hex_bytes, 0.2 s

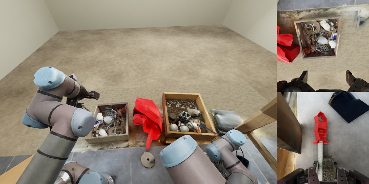R 512 891 238, 9 100 1, 5 0 -100, 39. L -293 499 435, 1 88 48, -100 0 1, 87. Camera 922, -1 72 69, 100 2 0

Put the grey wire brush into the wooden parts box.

6DD7B466E800800800FFF800800800800800800011
